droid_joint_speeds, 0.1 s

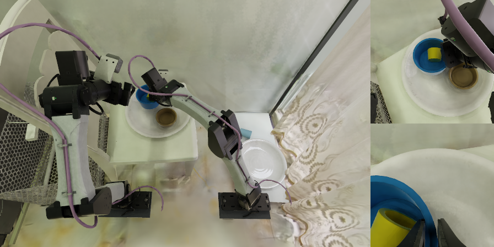R joints 46 129 120 -43 20 35, 449 124 519, 65 16 -74, 10 -99 -13, 10. L joints 7 72 103 -74 20 18, 291 224 748, 71 -27 -65, -35 -94 0, 90. Camera -132 20 1257, 49 -2 -87, 1 -100 2

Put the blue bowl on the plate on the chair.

[-0.01, 0.01, -0.25, 0.24, -0.01, -0.01, 1.00, 0.00, 0.00, 0.00, 0.00, 0.00, 0.00, 0.00]
